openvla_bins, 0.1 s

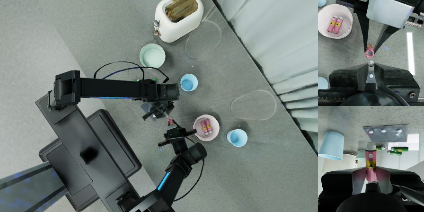R 56 73 1006, -26 -79 55, -92 38 10, 17. L 31 36 976, 27 46 85, -82 57 -5, 10. Camera 1131, 0 -6 -100

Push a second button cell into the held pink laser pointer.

128 128 128 128 128 128 0 128 128 128 128 128 128 0
